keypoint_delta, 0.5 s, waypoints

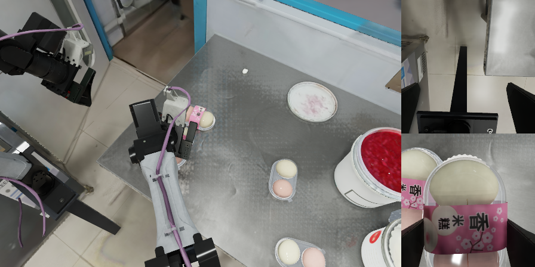R -73 657 344, 23 73 64, 94 -1 -33, 74. L -359 593 464, 23 90 37, 86 -1 -52, 87. Camera 823, 0 87 49, 100 0 0

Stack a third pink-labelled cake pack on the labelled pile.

R483500503539502499517495480 L500500499503501499495500503
